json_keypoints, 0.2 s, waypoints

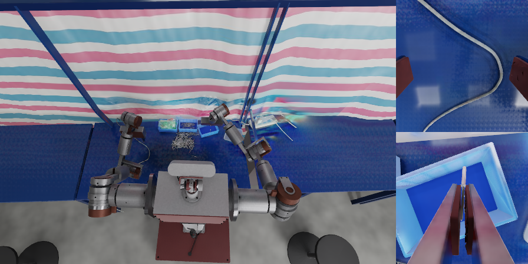R 621 -100 96, 36 0 -93, 0 -100 0, 3. L 460 422 107, -2 0 -100, -1 -100 0, 84. Camera -176 -26 1421, 48 1 -88, 4 -100 1
{"right": {"points": [577.4, -99.7, 207.7, 620.9, -88.7, 95.9, 620.8, -111.4, 95.9]}, "left": {"points": [463.1, 421.2, 227.0, 460.0, 369.8, 106.8, 460.7, 473.8, 107.2]}}

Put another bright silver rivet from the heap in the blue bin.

{"right": {"points": [577.1, -98.4, 196.8, 621.0, -88.6, 85.1, 621.0, -108.6, 85.1]}, "left": {"points": [463.1, 421.3, 227.0, 460.2, 369.8, 106.8, 460.8, 473.8, 107.2]}}
